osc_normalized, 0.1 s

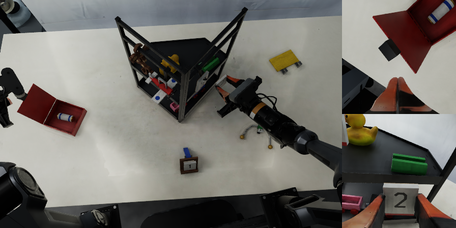R 388 -128 176, 79 51 -34, 58 -80 14, 39. L 374 535 193, 27 14 -95, -85 -43 -30, 0. Camera 73 59 874, 31 -2 -95, -8 -100 -1

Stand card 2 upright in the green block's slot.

[0.039, 0.008, 0.063, 0.069, -0.047, 0.011, 0.34, 0.000, 0.000, 0.000, 0.000, 0.000, 0.000, 1.00]
